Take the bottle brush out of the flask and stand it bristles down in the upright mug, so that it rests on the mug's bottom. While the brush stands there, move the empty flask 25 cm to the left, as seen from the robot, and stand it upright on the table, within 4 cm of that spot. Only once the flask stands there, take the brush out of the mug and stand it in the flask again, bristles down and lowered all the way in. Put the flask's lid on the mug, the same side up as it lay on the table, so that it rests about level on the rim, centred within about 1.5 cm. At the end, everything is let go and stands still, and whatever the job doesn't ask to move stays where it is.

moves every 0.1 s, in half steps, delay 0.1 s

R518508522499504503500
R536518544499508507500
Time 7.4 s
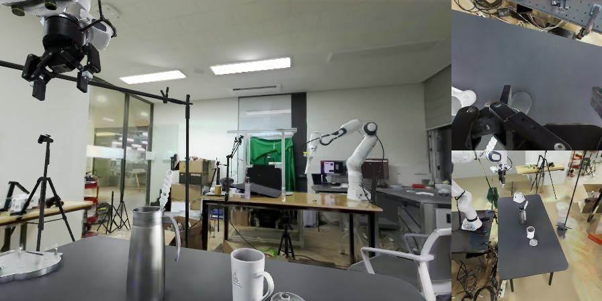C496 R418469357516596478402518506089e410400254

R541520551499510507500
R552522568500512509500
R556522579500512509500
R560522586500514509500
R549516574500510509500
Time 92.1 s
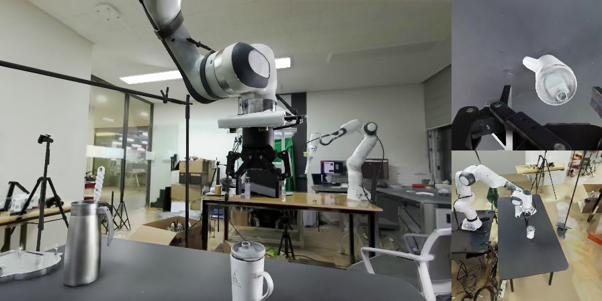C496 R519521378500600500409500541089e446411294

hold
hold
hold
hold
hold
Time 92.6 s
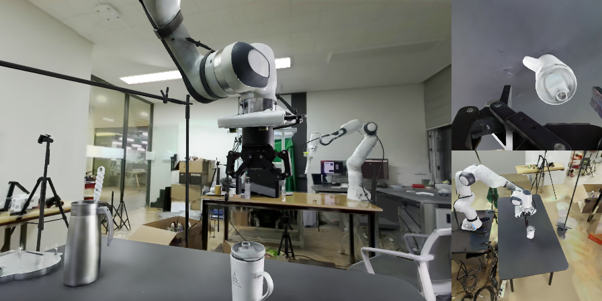C496 R519520378500600500409500541089e446411294

hold
hold
hold
hold
hold
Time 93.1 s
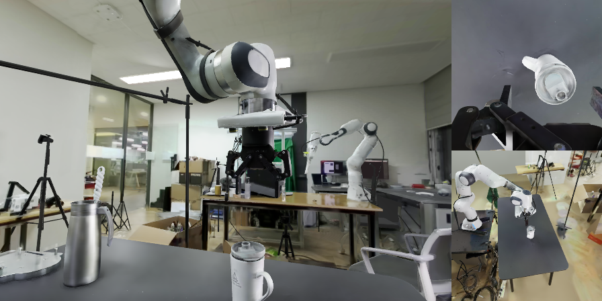C496 R519520378499600500409499541089e446411294

hold
hold
hold
hold
hold
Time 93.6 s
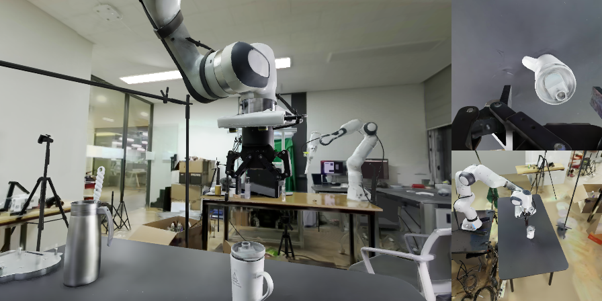C496 R519520378499600500409499541089e446411294

done
